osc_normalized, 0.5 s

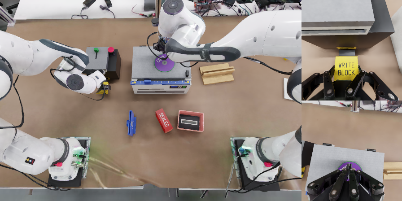R 523 -26 212, 21 2 -98, 12 -99 0, 2. L 384 369 27, 34 1 -94, -3 -100 -2, 73. Camera -14 35 938, 32 2 -95, 0 -100 -2

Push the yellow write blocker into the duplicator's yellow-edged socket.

[0.000, 0.000, 0.000, 0.000, 0.000, 0.000, 0.95, 0.011, 0.000, -0.074, -0.004, 0.003, 0.003, 0.25]
